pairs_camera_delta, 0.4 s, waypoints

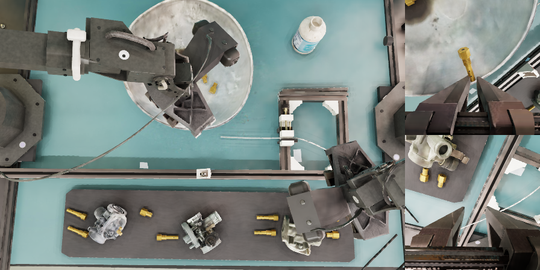R 250 101 655, 3 19 98, -26 -95 19, 26. L -42 -49 676, 6 21 98, 67 72 -20, 7. Camera 793, 0 -18 -98

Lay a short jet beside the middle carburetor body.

R: position x=-101 y=-105 z=+6 rotation rx=-4.3 ry=-2.7 rz=-26.7 grip=+1 | L: position x=-111 y=+78 z=-8 rotation rx=+1.3 ry=+1.7 rz=+19.5 grip=-7
